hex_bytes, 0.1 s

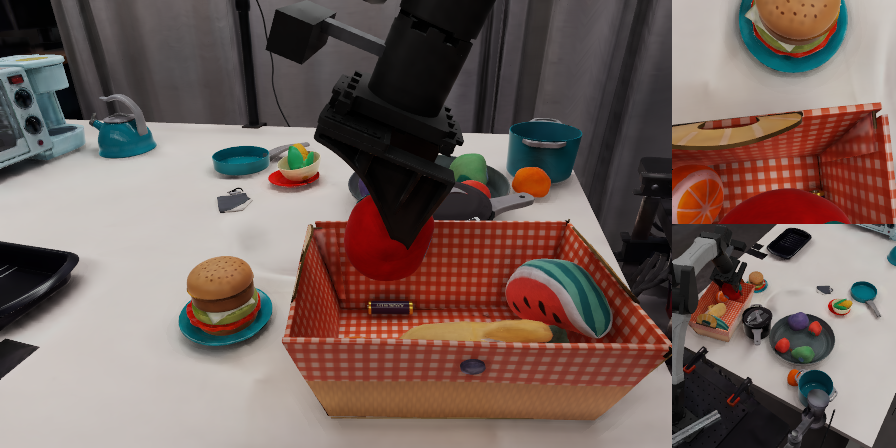R 52 177 333, -39 92 8, 16 -2 99, 62. Camera 318, -2 48 88, 100 5 0

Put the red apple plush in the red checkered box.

7DC7FF859800800800B4D
